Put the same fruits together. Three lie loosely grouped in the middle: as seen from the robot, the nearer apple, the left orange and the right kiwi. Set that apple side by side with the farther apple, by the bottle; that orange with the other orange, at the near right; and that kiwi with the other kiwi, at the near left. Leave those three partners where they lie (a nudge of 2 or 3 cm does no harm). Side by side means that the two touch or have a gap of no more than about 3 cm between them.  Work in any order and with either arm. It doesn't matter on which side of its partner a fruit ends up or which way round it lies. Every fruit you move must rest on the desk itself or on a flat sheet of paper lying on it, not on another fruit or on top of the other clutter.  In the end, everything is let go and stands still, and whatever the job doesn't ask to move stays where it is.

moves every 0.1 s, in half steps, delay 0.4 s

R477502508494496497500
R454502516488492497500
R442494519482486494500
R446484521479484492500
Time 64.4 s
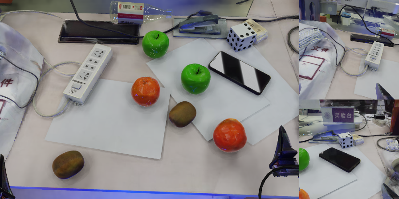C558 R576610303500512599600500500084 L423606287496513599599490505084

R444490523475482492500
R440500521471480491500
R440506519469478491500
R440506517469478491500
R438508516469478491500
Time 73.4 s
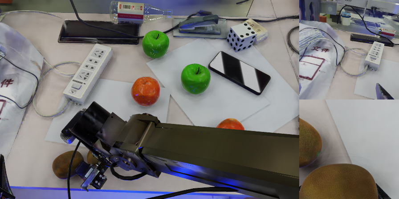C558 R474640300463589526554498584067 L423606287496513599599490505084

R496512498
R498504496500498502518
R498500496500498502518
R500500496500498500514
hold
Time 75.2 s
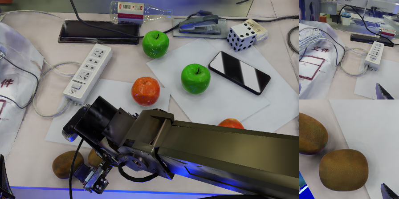C558 R478629298461588527554498584083 L423606287496513599599490505084

R556500549506520505500
R558498551508520505500
R556500551508520505500
R558500551506520505500
R558500551506520505500
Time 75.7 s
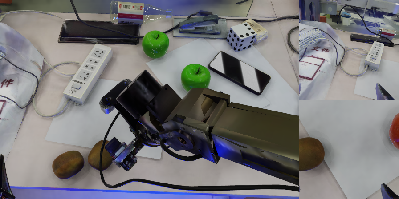C558 R495624307466587535568497573083 L423606287496513599599490505084

R556500549506518505500
R556500549508518505500
R558500549507518507500
R556498549505518507500
R554498549506518505500
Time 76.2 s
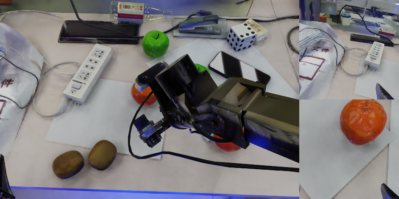C558 R509624319470585544580497560083 L423606287496513599599490505084

R554498549506518505500
R550500545506516505500
R533500531504510502500
R526502524502506502500
R524504522
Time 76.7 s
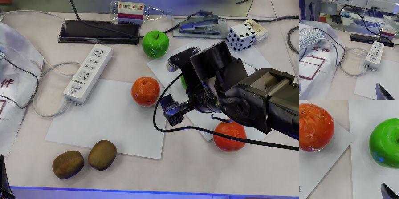C558 R523624330475582552588497547083 L423606287496513599599490505084

R524502524502504502500
R520500522
R512498519
R510498517504502502500
R511498515
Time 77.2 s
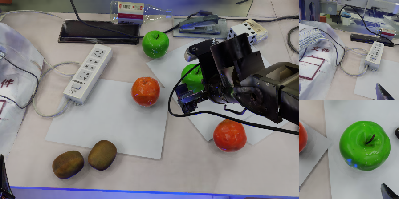C558 R532625336478581554591498540083 L423606287496513599599490505084

R511498515
R513500513
R509502511
R503500508
R499498508
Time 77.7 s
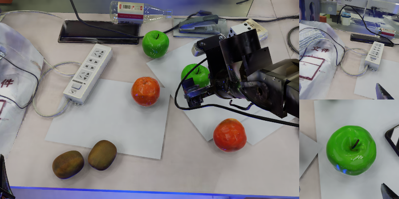C558 R535624339478580556592498539083 L423606287496513599599490505084

R497498506
R497498506
R500500504
hold
hold
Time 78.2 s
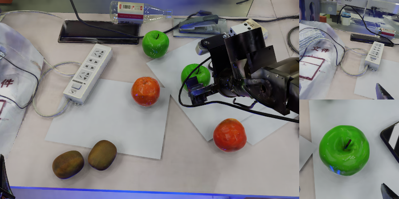C558 R537625340478580556592498538083 L423606287496513599599490505084

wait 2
R494514520
R489528537500502500500
R484544545
R483550549
R486546543
